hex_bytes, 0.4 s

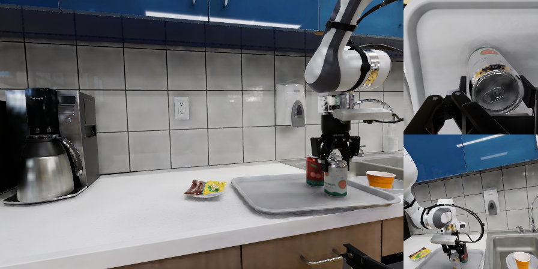R 397 151 584, 0 100 0, -99 0 -10, 65. Camera 234, 0 6 100, 100 3 0

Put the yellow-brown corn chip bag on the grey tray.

8017F58028017F780000E
